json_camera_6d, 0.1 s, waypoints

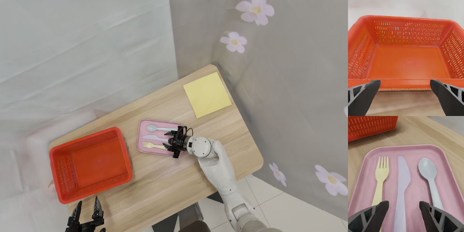R -39 119 862, -70 -3 71, 17 -98 13, 43. L -359 364 729, -17 -70 70, 96 -28 -5, 69. Camera 906, 0 -13 -99
{"right": {"position": [-0.039, 0.119, 0.862], "rotation": [-0.694, -0.210, -0.689, 0.167, -0.977, 0.129], "gripper": 0.043}, "left": {"position": [-0.359, 0.364, 0.729], "rotation": [-0.234, -0.661, -0.713, 0.958, -0.281, -0.054], "gripper": 0.069}}

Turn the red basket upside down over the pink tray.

{"right": {"position": [0.000, 0.102, 0.826], "rotation": [-0.679, -0.240, -0.693, 0.225, -0.968, 0.115], "gripper": 0.082}, "left": {"position": [-0.357, 0.368, 0.725], "rotation": [-0.319, -0.650, -0.690, 0.943, -0.292, -0.160], "gripper": 0.053}}
